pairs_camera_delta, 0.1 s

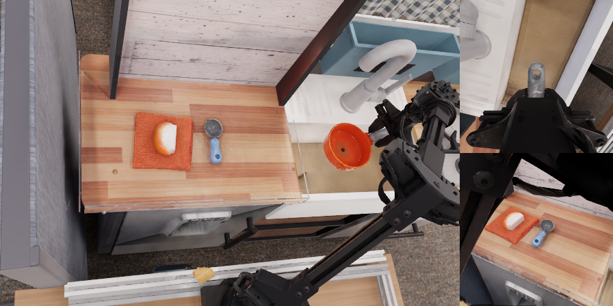R 287 -35 817, -32 37 87, 40 89 -23, 20. Camera 700, 31 -37 -87

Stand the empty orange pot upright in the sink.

position x=+20 y=+21 z=+34 rotation rx=-2.9 ry=+3.4 rz=+7.7 grip=-14
